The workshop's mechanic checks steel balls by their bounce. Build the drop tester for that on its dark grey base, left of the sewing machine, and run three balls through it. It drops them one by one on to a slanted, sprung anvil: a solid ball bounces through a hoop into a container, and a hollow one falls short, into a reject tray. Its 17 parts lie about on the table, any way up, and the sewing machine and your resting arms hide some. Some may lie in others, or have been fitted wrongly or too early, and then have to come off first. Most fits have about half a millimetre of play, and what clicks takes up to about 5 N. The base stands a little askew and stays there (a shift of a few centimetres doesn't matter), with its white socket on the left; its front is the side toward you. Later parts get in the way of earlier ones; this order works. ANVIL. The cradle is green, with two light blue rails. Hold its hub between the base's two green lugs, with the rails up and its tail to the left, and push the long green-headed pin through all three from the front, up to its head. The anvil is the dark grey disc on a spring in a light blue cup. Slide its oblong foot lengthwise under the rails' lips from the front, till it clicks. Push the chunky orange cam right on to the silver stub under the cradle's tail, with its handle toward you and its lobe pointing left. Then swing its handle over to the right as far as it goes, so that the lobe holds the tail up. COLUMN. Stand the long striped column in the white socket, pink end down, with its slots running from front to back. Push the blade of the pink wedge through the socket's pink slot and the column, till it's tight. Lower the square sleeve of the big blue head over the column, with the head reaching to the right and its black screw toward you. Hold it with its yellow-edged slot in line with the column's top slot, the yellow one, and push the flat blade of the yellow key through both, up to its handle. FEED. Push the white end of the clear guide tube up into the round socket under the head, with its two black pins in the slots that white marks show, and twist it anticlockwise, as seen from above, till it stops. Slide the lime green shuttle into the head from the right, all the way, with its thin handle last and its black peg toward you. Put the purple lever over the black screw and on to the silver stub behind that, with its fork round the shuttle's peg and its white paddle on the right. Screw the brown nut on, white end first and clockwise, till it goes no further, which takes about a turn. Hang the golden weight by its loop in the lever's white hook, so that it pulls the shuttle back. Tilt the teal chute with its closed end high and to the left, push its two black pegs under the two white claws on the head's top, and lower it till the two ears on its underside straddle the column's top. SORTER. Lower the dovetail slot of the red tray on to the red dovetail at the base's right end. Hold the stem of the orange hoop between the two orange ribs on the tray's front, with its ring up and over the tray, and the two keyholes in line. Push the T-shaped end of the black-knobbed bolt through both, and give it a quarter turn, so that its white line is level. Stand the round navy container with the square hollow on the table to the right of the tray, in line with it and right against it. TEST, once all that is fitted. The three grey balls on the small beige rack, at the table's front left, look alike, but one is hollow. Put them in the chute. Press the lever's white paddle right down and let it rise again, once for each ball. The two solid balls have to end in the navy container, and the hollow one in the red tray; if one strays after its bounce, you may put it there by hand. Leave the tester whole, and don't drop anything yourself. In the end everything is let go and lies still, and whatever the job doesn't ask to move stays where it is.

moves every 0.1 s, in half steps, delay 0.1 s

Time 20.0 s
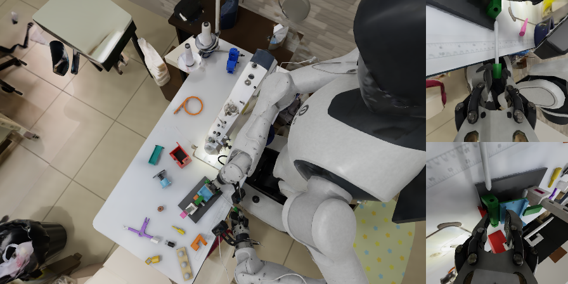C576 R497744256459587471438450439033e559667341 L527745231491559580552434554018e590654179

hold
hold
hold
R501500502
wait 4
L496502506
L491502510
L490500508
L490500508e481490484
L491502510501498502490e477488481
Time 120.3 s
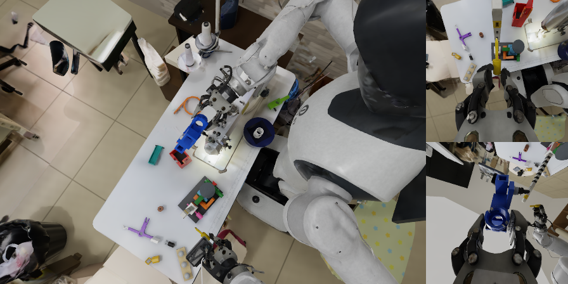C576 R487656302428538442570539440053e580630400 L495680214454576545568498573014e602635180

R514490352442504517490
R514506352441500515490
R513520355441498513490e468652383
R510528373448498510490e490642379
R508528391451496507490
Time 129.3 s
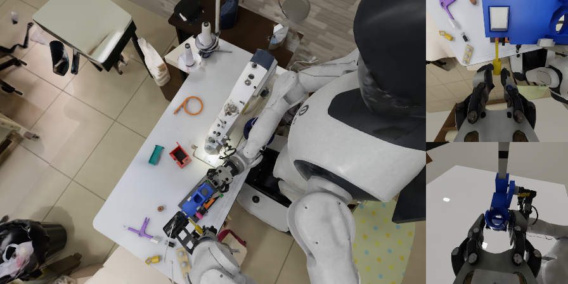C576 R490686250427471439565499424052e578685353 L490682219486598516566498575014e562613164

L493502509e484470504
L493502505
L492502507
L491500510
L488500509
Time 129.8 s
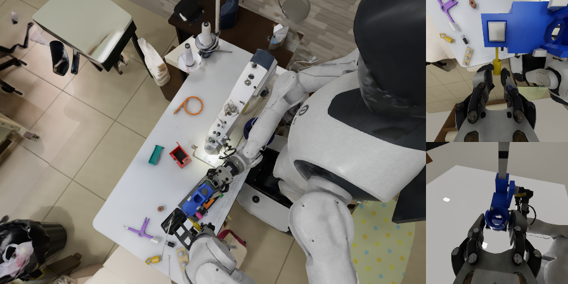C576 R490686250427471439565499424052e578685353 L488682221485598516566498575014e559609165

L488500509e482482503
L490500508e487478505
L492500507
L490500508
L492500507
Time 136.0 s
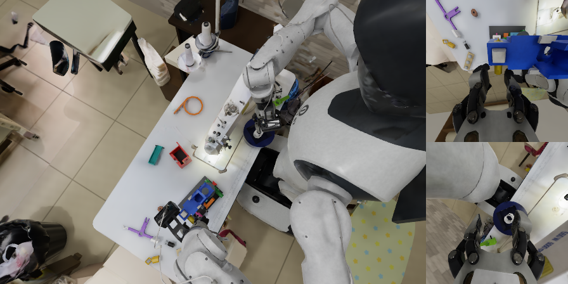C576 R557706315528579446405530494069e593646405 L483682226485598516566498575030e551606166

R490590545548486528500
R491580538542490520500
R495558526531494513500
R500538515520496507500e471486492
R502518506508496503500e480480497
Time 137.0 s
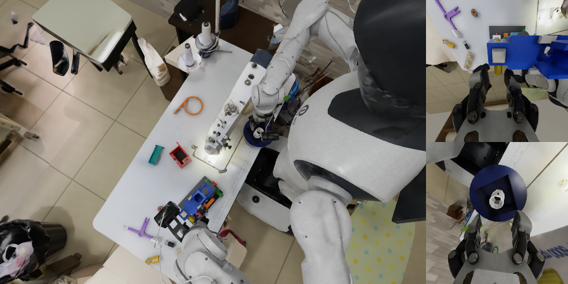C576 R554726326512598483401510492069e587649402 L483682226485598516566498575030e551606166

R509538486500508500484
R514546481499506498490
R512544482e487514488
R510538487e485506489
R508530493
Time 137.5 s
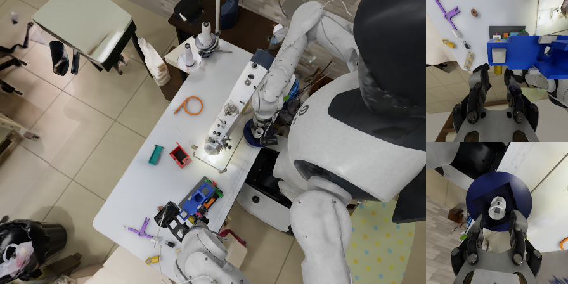C576 R556735323511598483401510496054e587652400 L483682226485598516566498575030e551606166

R503516497
R503506497
hold
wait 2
R497486503
R496470510
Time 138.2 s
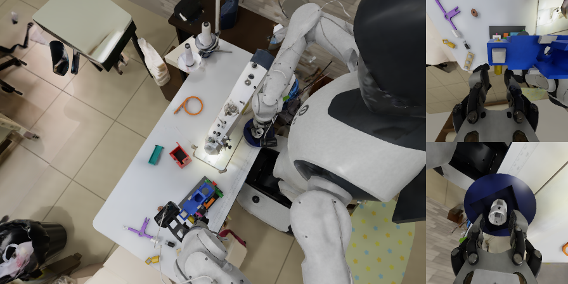C576 R556738323511598483401511496054e586653399 L483682226485598516566498575030e551606166

R492452518
R490446523
R490454519
R491468516
R497482508e496474506
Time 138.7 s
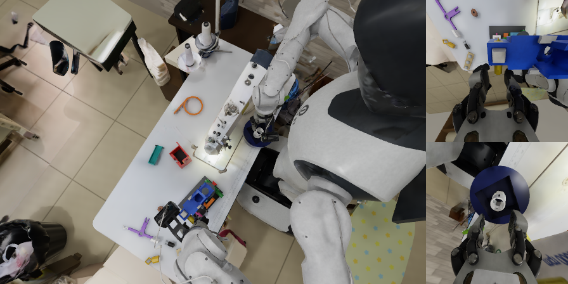C576 R555728326511598483401511495054e587647402 L483682226485598516566498575030e551606166

R498492505e493480503
hold
hold
hold
hold
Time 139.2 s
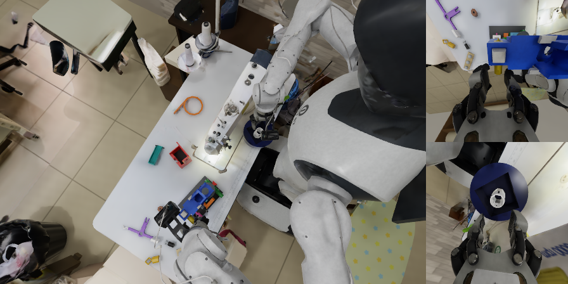C576 R555726327511598483401510496054e587644403 L483682226485598516566498575030e551606166

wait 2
R504520490500502500500
R506538478
R510546477
R510544481
R508538488
R505532491
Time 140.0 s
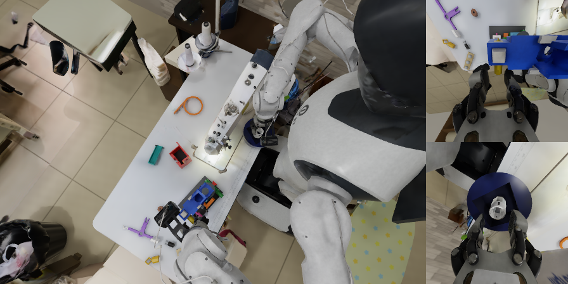C576 R556735323510598483401510496054e585649400 L483682226485598516566498575030e551606166

R503518497
R502508499
hold
hold
R497486508
R494470513
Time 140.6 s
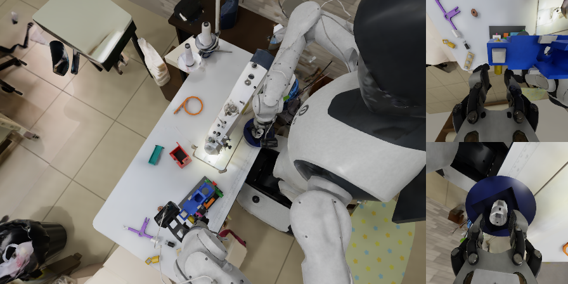C576 R557737322511598483401511496054e585651399 L483682226485598516566498575030e551606166

R491454521
R490448523
R490456519
R491468514
R495484509
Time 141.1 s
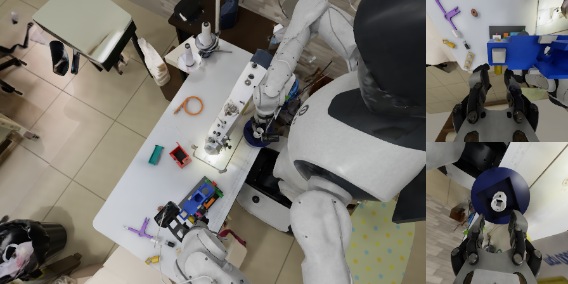C576 R556727326511598483401511496054e586645402 L483682226485598516566498575030e551606166

R496494506e496486501
R499498503e496490500
hold
hold
hold
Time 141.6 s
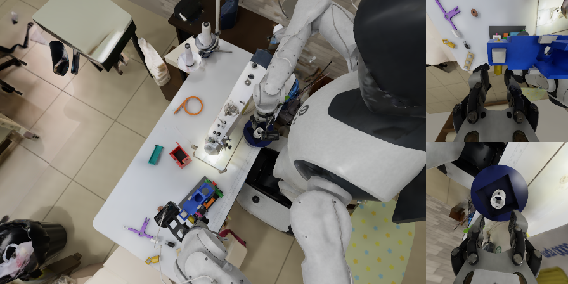C576 R555726327511598483401510497054e586643402 L483682226485598516566498575030e551606166

R503518492
R504538483
R508548482
R509546484
R506540489
R505534491
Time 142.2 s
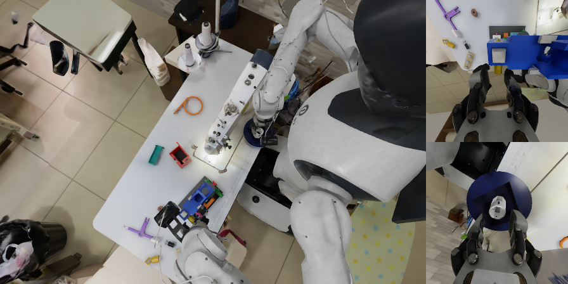C576 R556735323510598483401510496054e584648400 L483682226485598516566498575030e551606166

R502518495
R503506497
R500502500
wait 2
R499486507
R496470512
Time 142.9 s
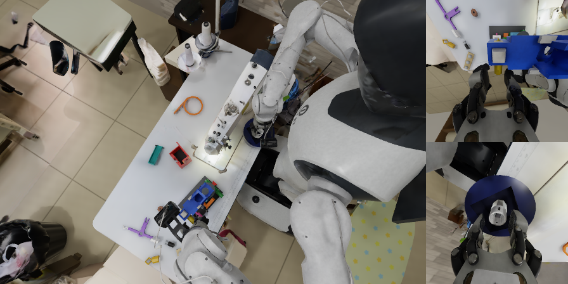C576 R556737322511598483401511496054e584650399 L483682226485598516566498575030e551606166

R491454521
R490446523
R490456519
R491468514
R495484509
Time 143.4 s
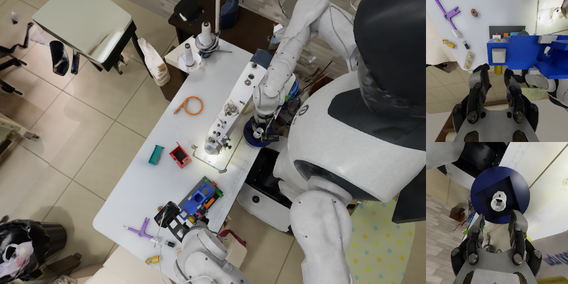C576 R555728326511598483401511496054e586644402 L483682226485598516566498575030e551606166

R495492504
hold
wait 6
R501520493
R504538483
R509548479
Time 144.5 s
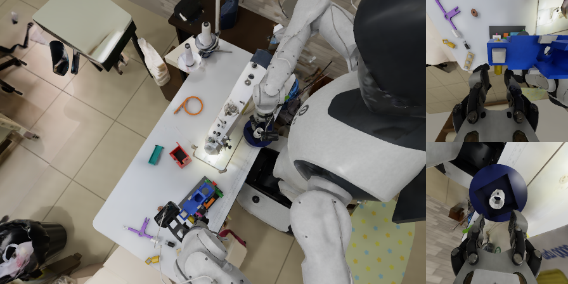C576 R554728326510598483401510497054e586644402 L483682226485598516566498575030e551606166

R508546482
R507538486
R506532489
R504520494
R503508497
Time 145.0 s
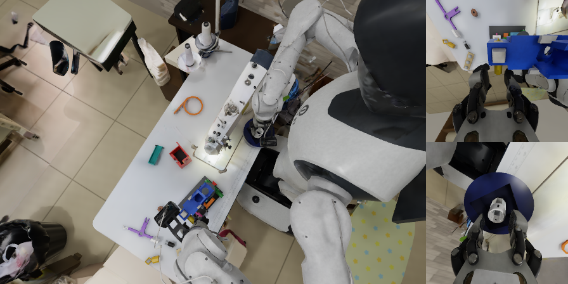C576 R556737323511598483401510496054e584649399 L483682226485598516566498575030e551606166

R501502497
hold
hold
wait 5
R498486505
R496470512
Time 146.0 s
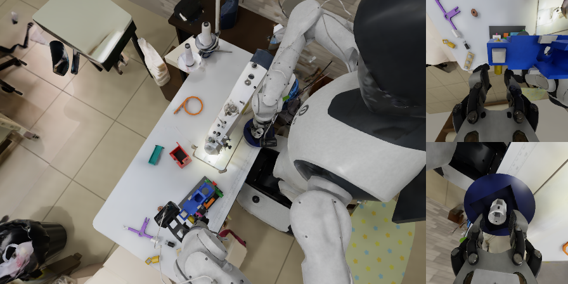C576 R556737323511598483401511496054e584649399 L483682226485598516566498575030e551606166

R493452520
R490444523
R490454519
R491466514
R497482508
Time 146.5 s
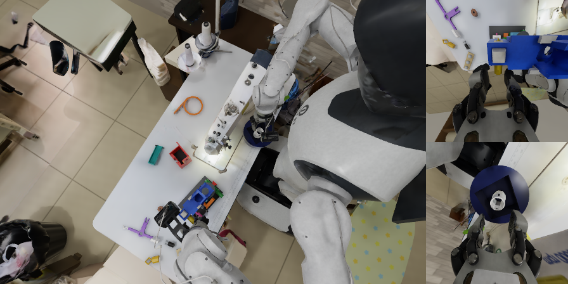C576 R555728326511598483401511496054e586644402 L483682226485598516566498575030e551606166

R497492503
hold
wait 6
R503520492
R506540483
R510548477
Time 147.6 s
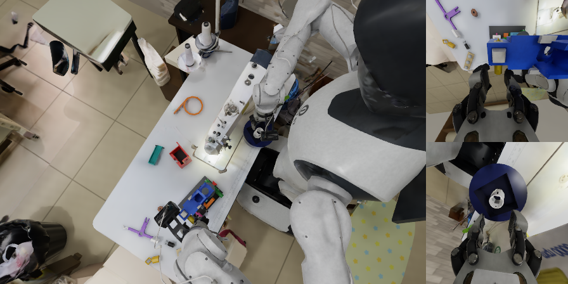C576 R554728326510598483401510497054e586644402 L483682226485598516566498575030e551606166

R511546478
R509540486
R508534488
R504520494
R503508497
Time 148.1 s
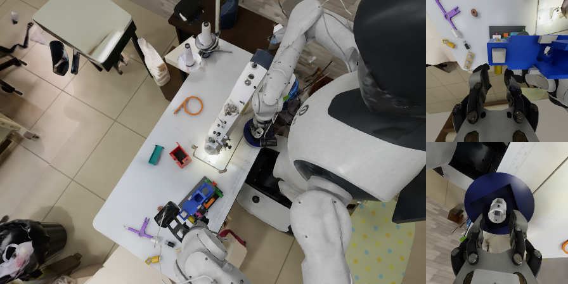C576 R556737323511598483401510497054e584650399 L483682226485598516566498575030e551606166

hold
hold
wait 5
R499500498502500499460
R499500498502500499460
R500500500500500500460
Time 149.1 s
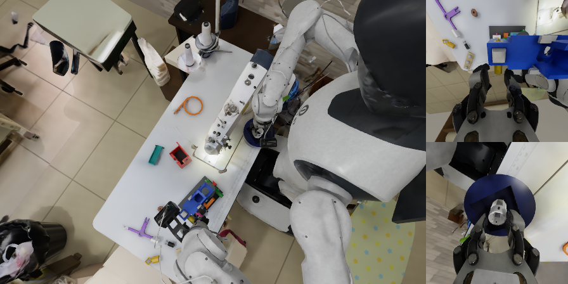C576 R556738323511598483401510496040e583650399 L483682226485598516566498575030e551606166

R501500502500502500463
R501500502500502500463
R500500500500500500463
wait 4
R500476500
R500452500
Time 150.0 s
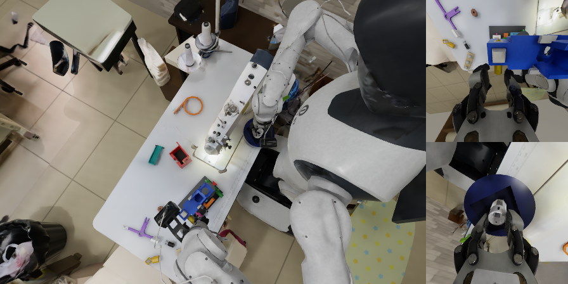C576 R556737323511598483401511497037e583649399 L483682226485598516566498575030e551606166

R491430495498504501490
R487420490499506503490
R471422464494520502490
R459430441492532501490
R443440411486546501490
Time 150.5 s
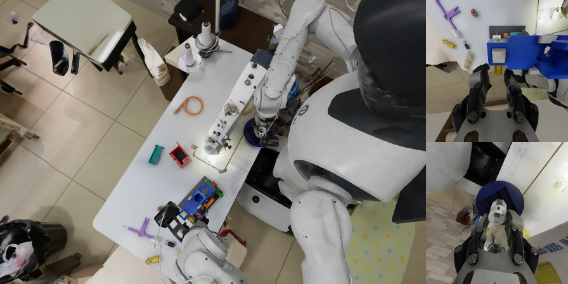C576 R555722319511597481401512505037e582644400 L483682226485598516566498575030e551606166

R433444391483556500490e444502456
R427450383480560499490e442512446
R423454384480560499490
R421460383480560493490
R418462382479558491490
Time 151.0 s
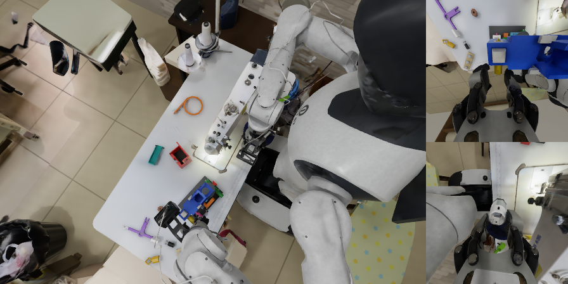C576 R538709295498594465416517551037e569646389 L483682226485598516566498575030e551606166

R414464383480558489490
R417464385480558487490
R425466399480552489490
R433468415479544491490
R450476440484532493490e494532442
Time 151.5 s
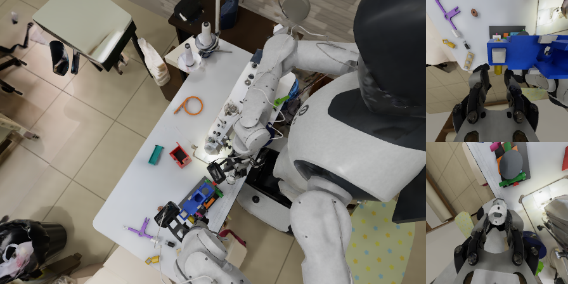C576 R516700266484587453458537583037e558655367 L483682226485598516566498575030e551606166

R468482459489522494490e497526456
R487490477494510496490
R494496491
hold
hold
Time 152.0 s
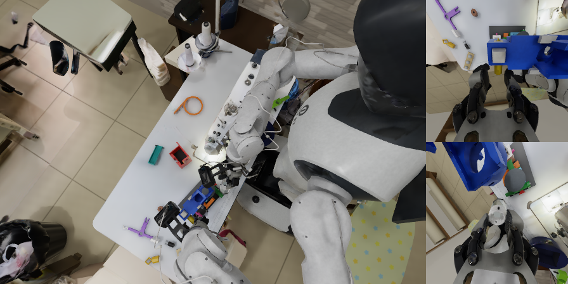C576 R511697259481585450470543585037e557659359 L483682226485598516566498575030e552606166

hold
R497498499
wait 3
L516492485500500500524
L531484470500500500524
L537494468509502505516
L535506475515504511500
L529532486530506520500
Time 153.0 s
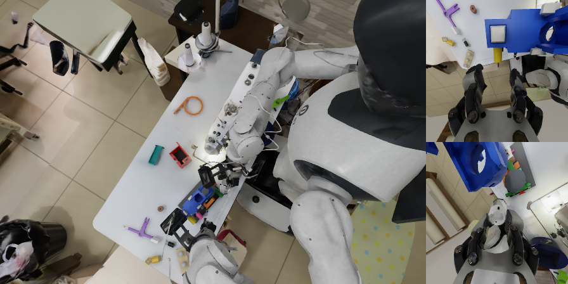C576 R511697259481584450470543585037e557659359 L489680221483596520568497573053e563604166

L523552499541508527500
L533562506546504533500e610526527
L534562514546500540500e610546531
L544556523543494543500
L544548530541488548500
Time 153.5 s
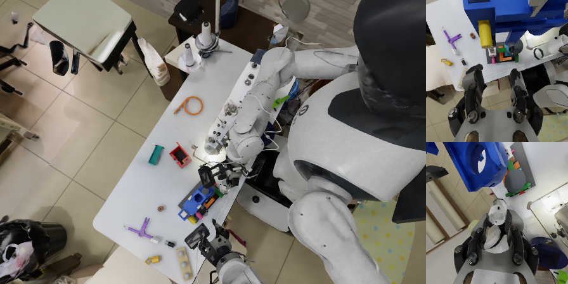C576 R511697259481584450470543585037e557659359 L494693221456574551574497567054e590611173

L545542536535488550500
L546540540532490552500
L547538548525490557500
L551540551521490558500
L556536564520492556500e524580559
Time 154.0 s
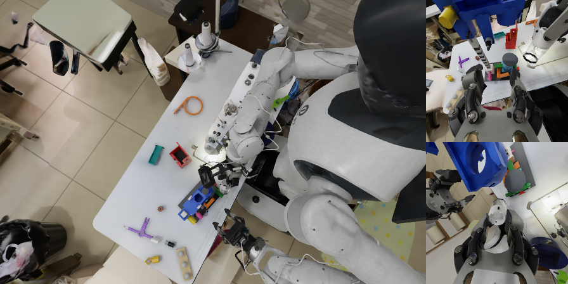C576 R511697259481584450470543585037e557659359 L506702231426529561567518572054e614633191

L555538568518490555500e509586555
L552534570517492547500
L544532566516492539500
L528522547511494528500
L517516532507496519500
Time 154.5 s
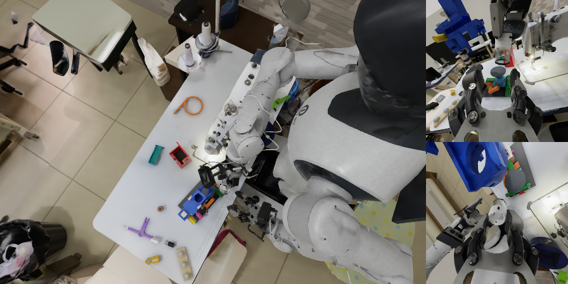C576 R511697259481584450470543585037e557659359 L518709246419486557550534580054e616652205

L508508514504498509500
L502506506
hold
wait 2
L481496507
L464490517
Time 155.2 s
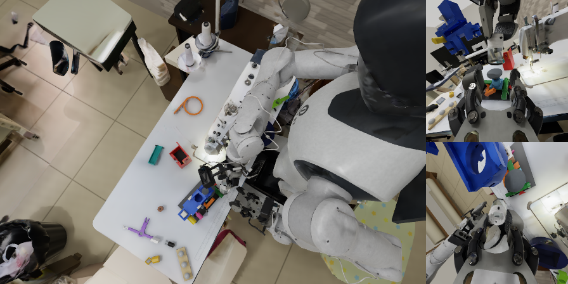C576 R511697259481584450470543585037e557659359 L519710249419479556547535581054e615657209

L459486521498500501500
L463486521
L470488521
L473490519
L486494512
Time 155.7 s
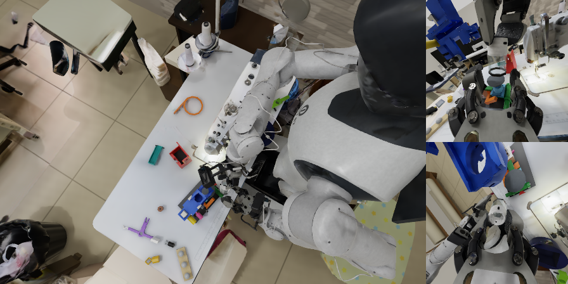C576 R511697259481584450470543585037e557659359 L510708254419480555546536581054e614660209

L495496504
hold
hold
L501500502500500500460
L501500502500500500460
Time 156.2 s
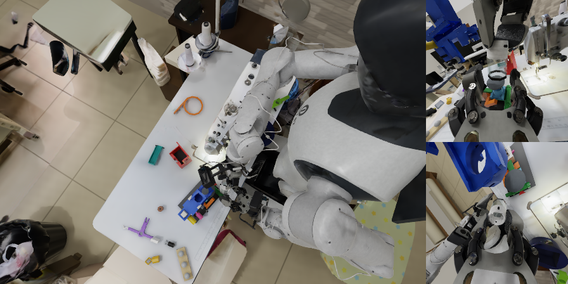C576 R511697259481584450470543585037e557659359 L509708255419480555546536581048e613661209

L500500500500500500460
L500500500500500500462
L500500500500500500462
L500500500500500500462
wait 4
R500500500500500500517
R500500500500500500517
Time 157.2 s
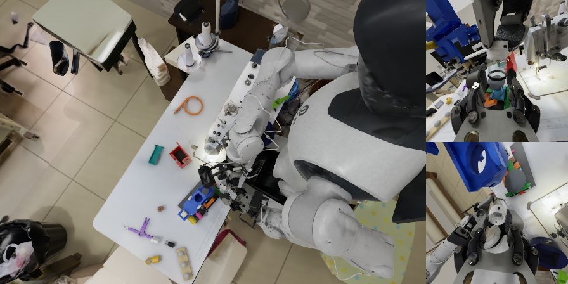C576 R511697259481584450470543585038e557659359 L509708255419480555546536581040e613661209

R500500500500500500515
hold
hold
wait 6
R505482513
R512462523500498500500
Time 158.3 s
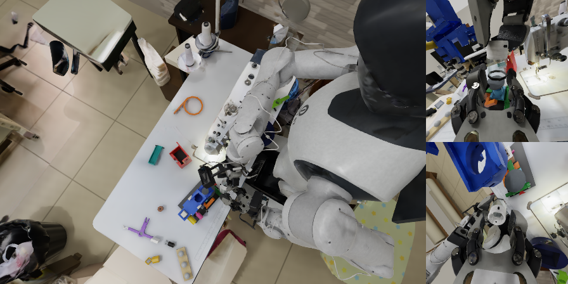C576 R511697259481584450470543585053e558659360 L509708255419480555546536581040e613661209

R530474542498484505500
R545498553496472510500
R570528578496470510500
R588544590497470510500
R593552603498478505500
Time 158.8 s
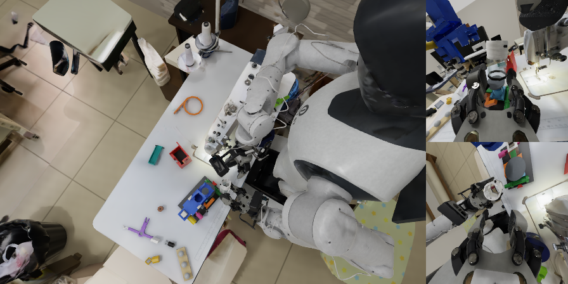C576 R522695272484581444451543576053e566659375 L509708255419480555546536581040e613661209

R593548607499486503500e619530597
R592546612500492500500e633524589
R595542608500494500500
R591542610
R591542610500498500500
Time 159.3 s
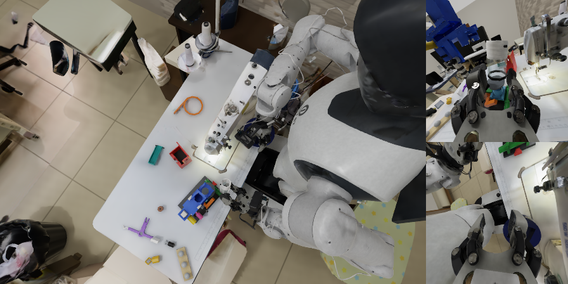C576 R543706298488580442441541569053e596662398 L509708255419480555546536581039e613661209

R591542610
R592542612502500499500e666444528
R590544612503502501500e663430510
R590542612503502501500
R591544614505504502500
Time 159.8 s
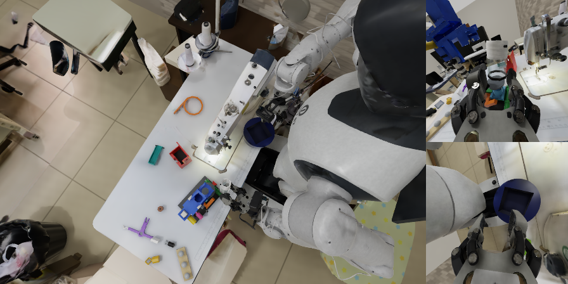C576 R563715323487580441438539568053e632650408 L509708255419480555546536581039e613661209

R589544615508508503500
R593548614510512504500
R591550614514514507500
R592554612522520511500
R590556612526524516500
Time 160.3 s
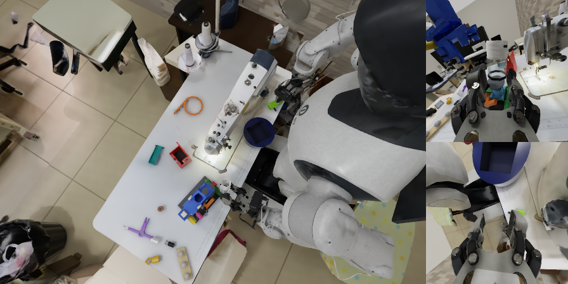C576 R582725351476582448438529573053e657625402 L509708255419480555546536581039e613661209

R584550596525524514500e509430479
R577546585524524512500e495452493
R560532553516516509500
R548524535510510503500
R524512516
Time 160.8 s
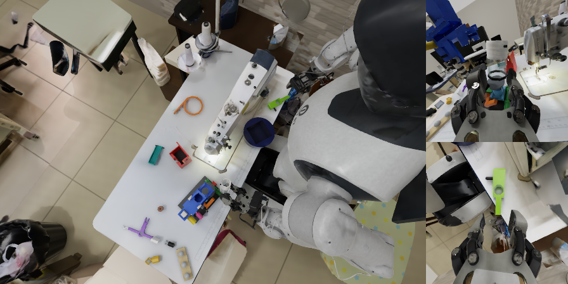C576 R599736374456585473452503587053e661611397 L509708255419480555546536581039e613661209

R514504507
R504500500
R504500500
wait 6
L485502500510506498490
L467506498522510496490
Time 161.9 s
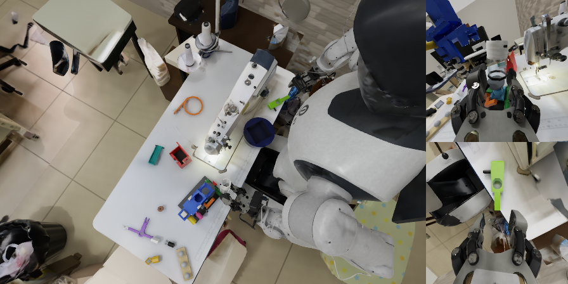C576 R602737376455586475453501588053e661610397 L509708255419480555547534581039e612662209

L446510494533514491490
L432512493541518490490
L435506494536518492490
L442502495527514493490
L458494497516508496490
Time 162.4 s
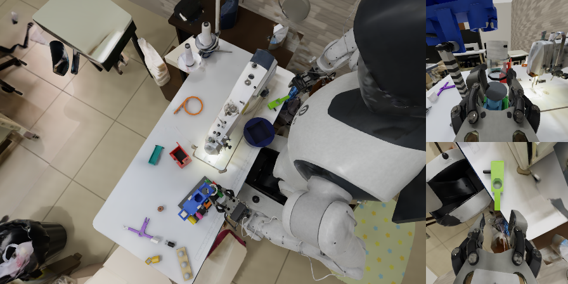C576 R602737376455586475453501588053e661610396 L496710254425469558560505580039e600672205

L469486497506502500490
L484490498
L494494500
hold
hold
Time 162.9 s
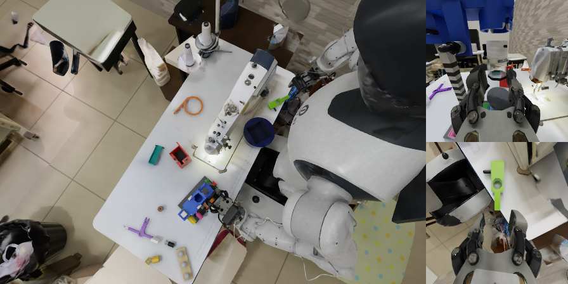C576 R602737376455586475453501588053e661610396 L491708253426467558562500579039e596675204

L497494499
L499490498
L499488496499500503490
L500490496
L501494497
hold
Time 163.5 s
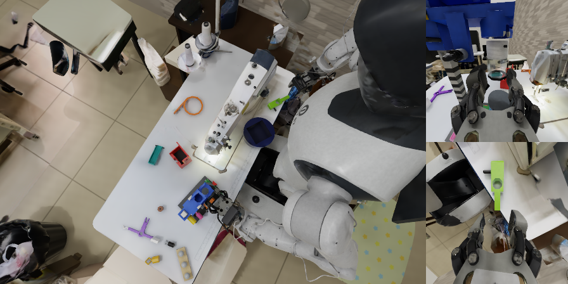C576 R602737376455586475453501588053e661610396 L490706253426466558562501579039e596674203

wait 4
L499498498
L499496498
L499494498
L500492500
L500492500
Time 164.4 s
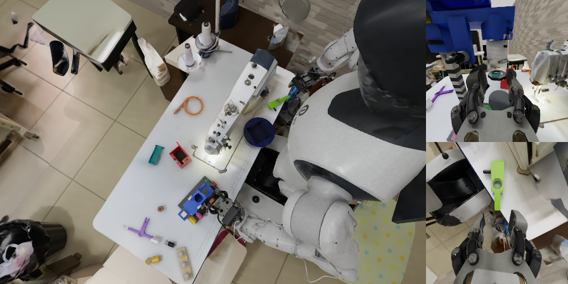C576 R602737376455586475453501588053e661610396 L491705253426466558562501579039e597674203

L502492499
L502492499
L500490500
L500490500
L500490500
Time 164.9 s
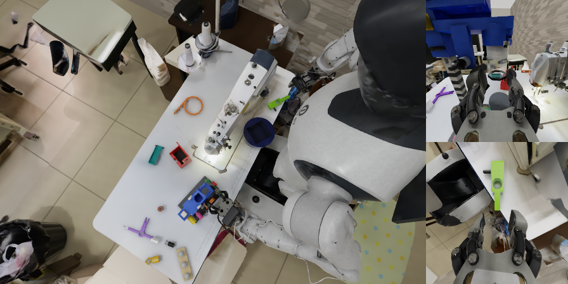C576 R602737376455586475453501588053e661610396 L491703253426466559562502579039e598673202

L500490500
L500488500
L502486499
L502486499
L500492500
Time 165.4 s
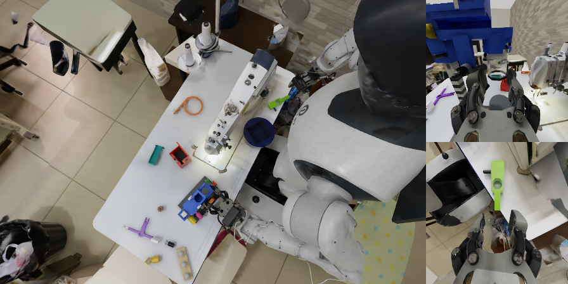C576 R602737376455586475453501588053e661610396 L491700253426466559562502579039e599671202

hold
hold
hold
L500500500503492501490
L498500501502486499490
L499500503502476499490
